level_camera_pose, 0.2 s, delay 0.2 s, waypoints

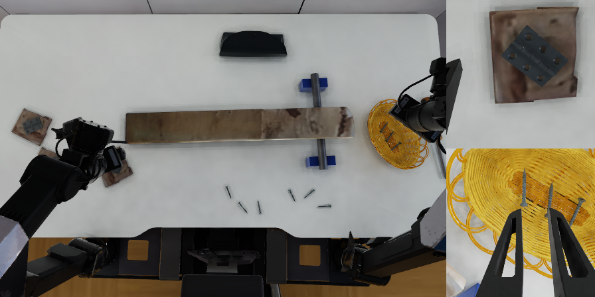R 413 742 172, 12 98 17, 79 0 -61, 19. L -287 778 83, -10 97 24, 93 1 37, 96. Camera 840, 0 99 14, 100 0 0
R603686293512598517579500439019 L428695271490597524593501537096

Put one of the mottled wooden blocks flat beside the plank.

R603686293512598517579501439019 L430706268491597524593500537097
